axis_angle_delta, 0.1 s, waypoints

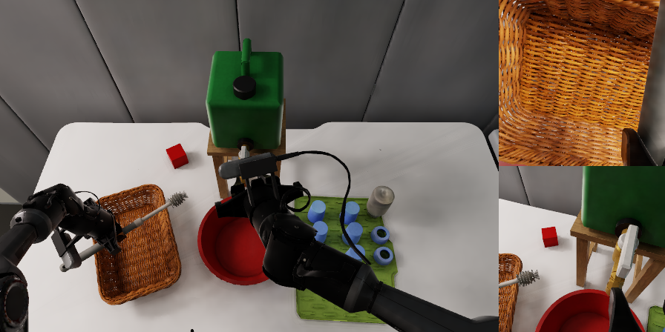R 320 4 333, 79 27 -55, 31 -95 -1, 32. L 290 311 120, 12 -16 -98, 78 63 -1, 15. Camera -6 -23 896, 54 4 -84, 5 -100 -2

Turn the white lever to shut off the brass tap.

right position: 0.4 0.1 0.3; rotation: 0.23 -0.90 -0.38 1.0; gripper: 3.1
left position: 0.0 0.1 0.0; rotation: 0.24 0.95 0.19 0.3; gripper: 0.0
